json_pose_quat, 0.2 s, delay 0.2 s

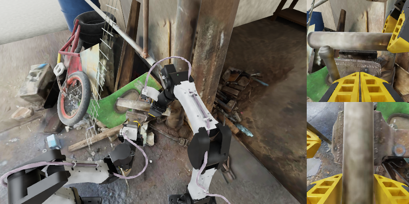R 362 -80 625, 11 51 -85, 97 -24 -2, 39. L 297 -1 598, 99 -17 2, -17 -99 0, 0. Camera -71 -66 1204, 63 -3 -77, -2 -100 1
{"right": {"position": [0.362, -0.080, 0.625], "rotation": [0.173, -0.760, -0.591, -0.208], "gripper": 0.039}, "left": {"position": [0.297, -0.001, 0.598], "rotation": [0.062, 0.699, -0.057, 0.711], "gripper": 0.000}}

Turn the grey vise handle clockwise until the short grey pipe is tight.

{"right": {"gripper": 0.000}, "left": {"position": [0.310, 0.057, 0.589], "rotation": [0.007, 0.709, -0.014, 0.705]}}
